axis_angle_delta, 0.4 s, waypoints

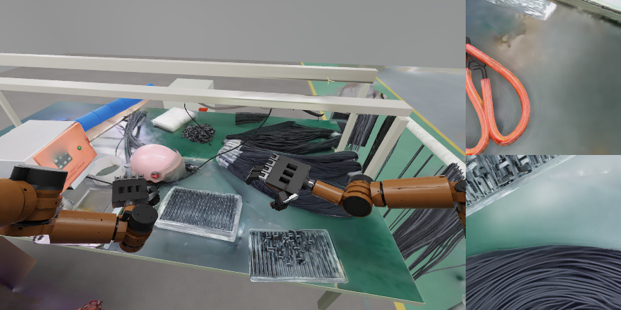R 628 -145 154, 14 4 -99, -93 -34 -15, 111, tips -94 -59 160, -148 -175 145, -124 -197 143, -38 -91 42, -19 -109 35. L 697 420 32, 10 8 -99, 52 84 12, 41, tips -95 77 146, -98 118 150, -73 135 149, -36 90 43, -18 109 35. Base. Head 0 39. Camera 95 -1 787, 78 0 -63, 0 -100 0

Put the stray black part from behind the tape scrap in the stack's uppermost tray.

right position: 0.0 0.0 0.0; rotation: 0.24 -0.89 -0.39 0.1; gripper: 11.0; index: 0.0 0.0 0.0; middle: 0.0 0.0 0.0; ring: 0.0 0.0 0.0
left position: 0.1 0.1 -1.8; rotation: 0.05 -0.03 1.00 0.4; gripper: 4.0; thumb: 0.0 0.0 0.0; index: 0.0 0.0 0.0; middle: 0.0 0.1 0.0; ring: 0.0 0.0 0.0; little: 0.0 0.0 0.0
base: 0.0 0.0 0.0
